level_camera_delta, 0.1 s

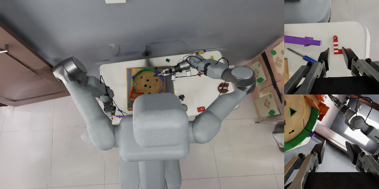R 88 1032 477, -94 27 -20, -14 -85 -50, 47. L -255 1271 238, -4 97 -23, -99 -7 -14, 28. Camera 1316, 0 95 31, 100 0 0

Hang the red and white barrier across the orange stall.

R500500500500500500501 L499506499499501500501
